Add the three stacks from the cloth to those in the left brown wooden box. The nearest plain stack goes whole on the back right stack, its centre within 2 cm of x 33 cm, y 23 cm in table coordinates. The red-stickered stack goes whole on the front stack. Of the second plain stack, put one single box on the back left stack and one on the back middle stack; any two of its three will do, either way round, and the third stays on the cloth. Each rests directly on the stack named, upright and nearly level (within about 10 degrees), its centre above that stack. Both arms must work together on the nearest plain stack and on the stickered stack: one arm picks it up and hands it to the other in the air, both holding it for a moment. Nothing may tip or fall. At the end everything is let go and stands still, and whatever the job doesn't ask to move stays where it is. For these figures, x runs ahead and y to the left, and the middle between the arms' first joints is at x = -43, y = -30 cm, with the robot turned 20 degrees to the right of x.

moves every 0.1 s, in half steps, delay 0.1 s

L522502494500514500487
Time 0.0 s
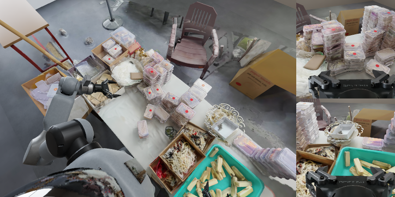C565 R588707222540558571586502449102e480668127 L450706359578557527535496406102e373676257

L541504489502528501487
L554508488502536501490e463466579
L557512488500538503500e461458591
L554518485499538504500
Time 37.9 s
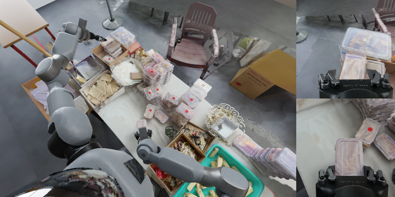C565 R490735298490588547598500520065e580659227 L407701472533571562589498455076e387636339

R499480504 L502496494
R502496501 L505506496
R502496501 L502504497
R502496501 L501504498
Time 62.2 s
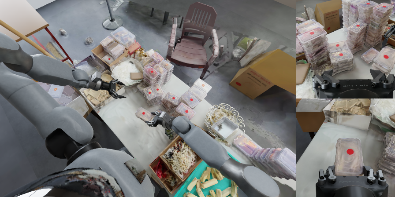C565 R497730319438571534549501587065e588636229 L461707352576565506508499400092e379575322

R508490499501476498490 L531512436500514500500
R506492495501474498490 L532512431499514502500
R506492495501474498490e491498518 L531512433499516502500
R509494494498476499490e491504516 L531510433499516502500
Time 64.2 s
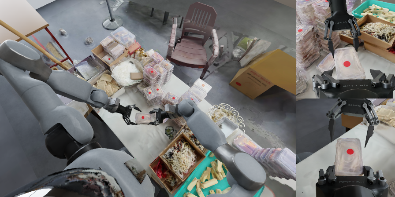C565 R499725315430571501500499600065e582638239 L484721313573566482477498403092e377597331

Re498522493 L506510502
L506508502
L506508502
L505508504
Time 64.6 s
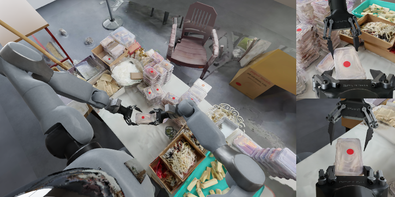C565 R498725315430571501500499600065e582640238 L485723313573566482477498403092e377600332

L502504504
hold
hold
hold
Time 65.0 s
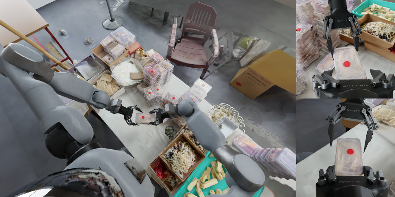C565 R499725315430571501500499600065e582640238 L485723313573566482477498403092e377601332

hold
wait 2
L500500500502502501460
L500500500502502501460
L501498498500500500471
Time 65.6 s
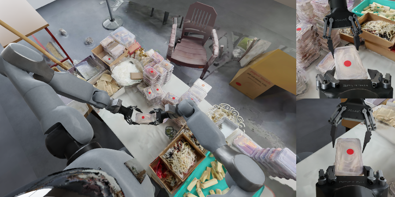C565 R499725315430571501500499600065e582640237 L485724314573566482477499403076e377601332

L501498498498500499483
L501500498498500499483
L501500498500500500483
hold
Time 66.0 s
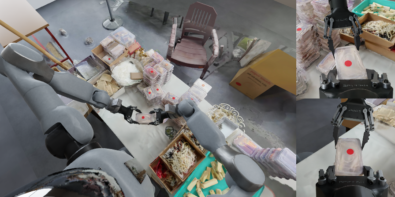C565 R499725315430571501500499600065e582640237 L485724314573566482477499403070e377601332

hold
hold
hold
R500500500500500500528
R500500500500500500528
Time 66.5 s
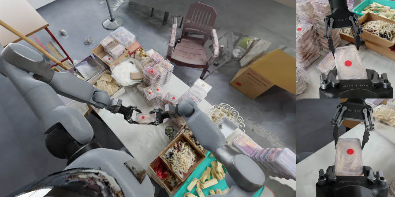C565 R499725315430571501500499600067e582640237 L485724314573566482477499403070e377601332

R500500497497500500522
R500500497497500500507
hold
hold
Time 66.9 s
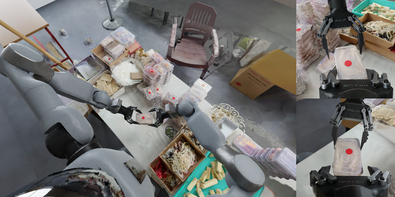C565 R499725315430571501501500600091e582640237 L486723313573566482477499403070e377600332

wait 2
R507492500 L474496501500496500490
R514484501 L450490503500494500490
R523474502 L434488501499490502490
R527470500 L432486504500488500490
R527468500e512498481 L435484513499482502490
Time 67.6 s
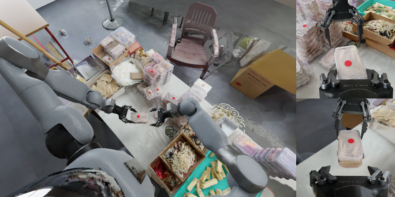C565 R501722315430571500500501600091e583639237 L476721315574566487483500402070e379591330

R527470500e512500481 L440480527499478502490
R524470501 L454476541498474499490
R524470498 L461476551498470499490
R527468500 L467474558500468500490
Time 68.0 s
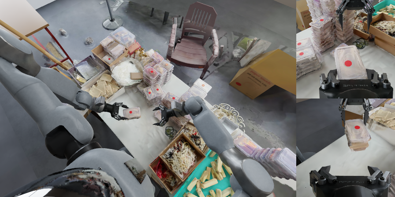C565 R506716315430571500501501600091e585637234 L465717321575566499500499400070e381580327

R527470500 L471474558500468500490
R527470500 L474474558500468500490
R526468502 L474474558500468500490
R516480502 L474472558500468500490
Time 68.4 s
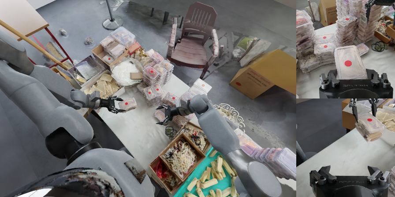C565 R511711315430571500501501600091e587634232 L459712333573566517524499403070e383573323

R507492500 L474472558500468500490e482478461
L474472558501468498490e475482456
L475474559500468497490
L474476561500466500490
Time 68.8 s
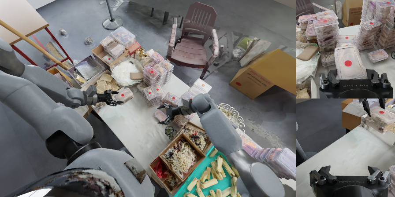C565 R513709315430571500501501600091e588633232 L454707346567566534546499411070e380568317

L474478561500468500490
L477478560501468498490e480496470
L475480564501468498490e477500470
L475482564500466500490
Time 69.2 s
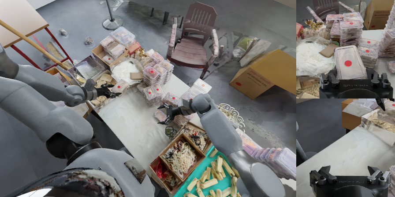C565 R513709315430571500501500600091e588633231 L448703359556566549567499425070e378566312

L476482565500466500490
L479482564501468498490
L478484566501468498490
L477488568500466500490
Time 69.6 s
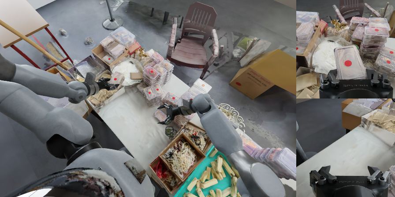C565 R513709315430571500501500600092e588633231 L443700372542567561583498445070e375567309

L477488568502466501490
L479486567503468500490
L478488569501468498490
L477490570501466498490
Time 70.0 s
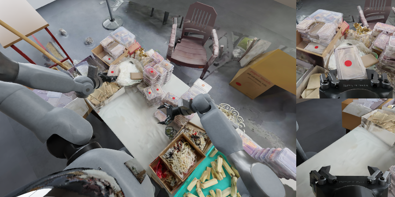C565 R513709315430571500501500600092e588633231 L438698387523567571596499470070e373573312

Re500488503 L477490573503466500490
Re500488503 L479490572503466500490
L476490572501466498490
L476490572501466498490
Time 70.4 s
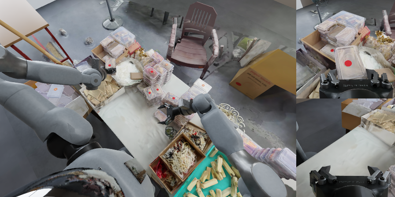C565 R513709315430571500501500600092e588632232 L434697399506567574600499492070e371581316

L475490574503464500490
L477492573503464500490
L477492573501466498490e513562542
L473492575501466498490e514566541
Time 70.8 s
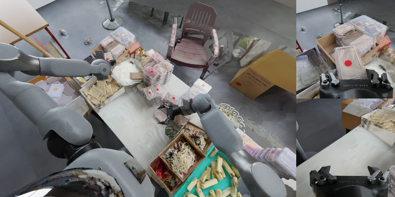C565 R513709315430571500501500600092e588632232 L430696413488567574598499518070e371594324

L469494574502464501490
L475498566500466500490
L480494560501472498490
L480494550503476500490
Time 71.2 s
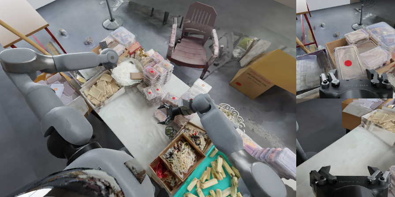C565 R513709315430571500501500600092e588632232 L425696427470567568591499540070e375609331

L487496528503486500490
L492498521501490498490
L490496523500488500490
L492498524500488500490
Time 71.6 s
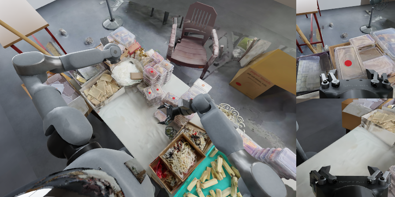C565 R513709315430571500501500600092e588632232 L423696434463566565586499551070e378619335

L493498520501490498490
L492498517501492498490
L492498514
L494498511500494500490
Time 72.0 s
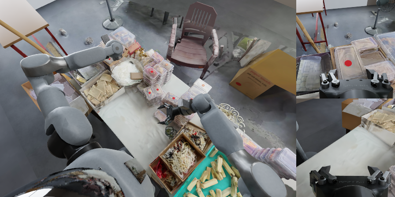C565 R513709315430571500501500600092e588632232 L422696437460566563583498555070e380624336

L494498511500494500490
L497498510500494500490
L494496511
L500498507
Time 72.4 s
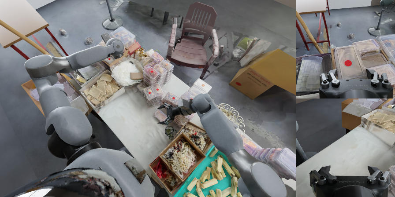C565 R513709315430571500501500600092e588632232 L421696439457566561581499558070e382626337

L498498503
hold
hold
L500522503
L500546503
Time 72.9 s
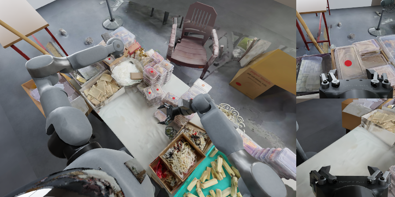C565 R513709315430571500501500600092e588632232 L421696440457566561581498558070e383628338

L498562499
L497554498
L496542499
L496524499
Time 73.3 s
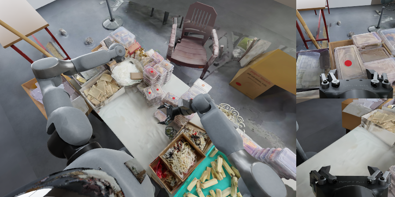C565 R513709315430571500501500600092e588632232 L422708439457566561581498558070e384631338

L496518499
L499520502
L497524500
L497518500
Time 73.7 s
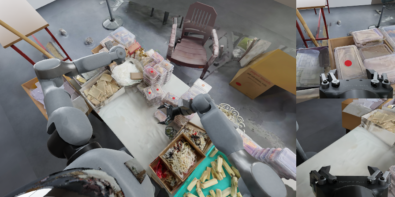C565 R513709315430571500501500600092e588632232 L422711439457566561581498558070e385633338

L497514500
L497512500
L497512500
L497510500
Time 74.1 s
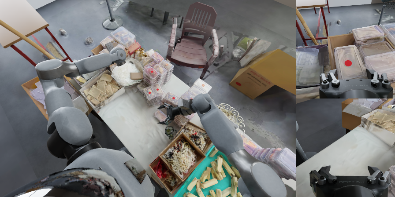C565 R513709315430571500501500600092e588632232 L421714440457566561581499558070e386634339

L498512499
L497510500
L497506500
hold
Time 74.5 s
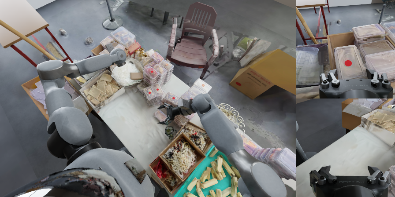C565 R513709315430571500501500600092e588632232 L421716440457566561581499558070e386635339

hold
hold
L498500499500498500514
L500500500500498500506
hold
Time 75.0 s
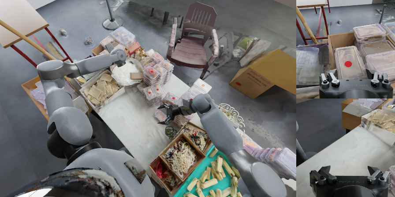C565 R513709315430571500501500600092e588632232 L421716440457566561581499559074e386635339

hold
hold
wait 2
L506478495500502500500
L513456490500506500500
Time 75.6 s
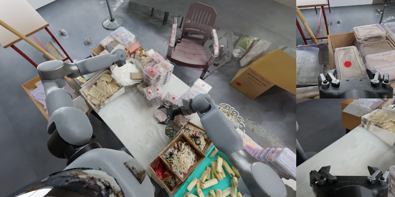C565 R513709315430571500501500600092e588632232 L421715439456566561581499559075e386635339

L525442484501510498500
L530444477500514500500
L535446474500518500500
L536446472500520500500
